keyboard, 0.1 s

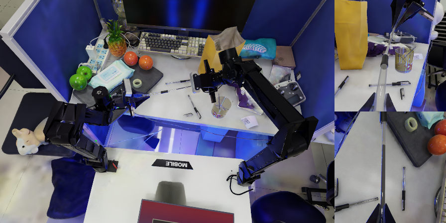R 128 680 492, -64 73 26, -20 -48 85, 2. L -80 716 460, 97 0 24, 24 -1 -97, 8. Camera 894, 1 88 47, 100 -1 0

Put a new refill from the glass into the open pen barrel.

R> a1 f4 w2 k1 q1 j2 x2 L> x8
